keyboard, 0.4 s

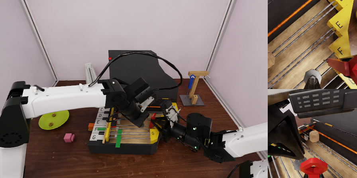R 83 479 387, -75 19 64, 66 8 75, 13. L 27 484 398, 34 87 35, 71 0 -70, 7. Camera 630, 0 62 78, 100 1 0

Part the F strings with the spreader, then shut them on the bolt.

R> a1 s2 k1 e10 x13 L> x7
